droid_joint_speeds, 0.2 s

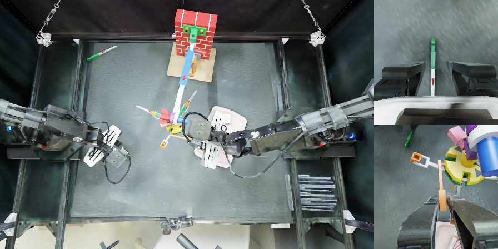R joints 16 -8 26 -40 35 57, -51 -26 216, 17 70 -69, 97 -24 0, 8. L joints -12 -15 61 -16 28 37, -71 243 34, -19 -22 -96, -80 59 3, 31. Camera -165 -10 877, 23 -1 -97, -1 -100 1

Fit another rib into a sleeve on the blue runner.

[0.00, 0.00, 0.00, 0.00, 0.00, 0.00, 1.00, -0.03, 0.12, 0.02, -0.04, -0.13, 0.03, 0.49]
